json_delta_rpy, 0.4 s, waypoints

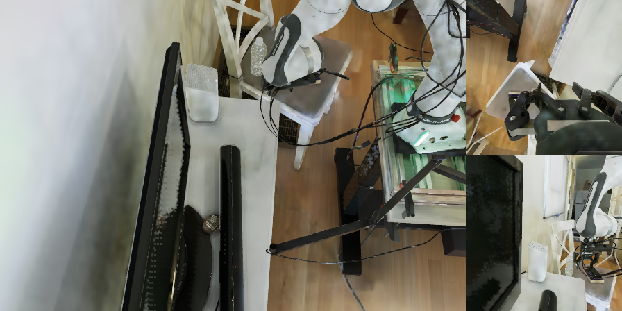R 407 -186 76, 1 1 -100, 95 33 1, 78. Camera 520 712 1296, 3 -46 -89, -100 -7 1

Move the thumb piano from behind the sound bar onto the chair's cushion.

{"arm": {"position": {"x": 52.5, "y": 152.8, "z": 79.0}, "rotation": {"roll": -0.7, "pitch": -0.2, "yaw": 1.0}, "grip": 0.94}}
